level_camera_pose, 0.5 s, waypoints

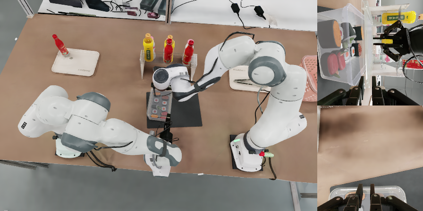R 40 1092 613, 5 94 35, 99 0 -13, 18. L 77 1085 416, 14 17 98, 2 -99 17, 15. Camera 1181, 2 91 41, 100 -2 0
R510773403505594535599500487018 L519771354514517598502401517015

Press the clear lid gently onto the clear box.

R510774403505594534599499487018 L519771345514517598502401517015
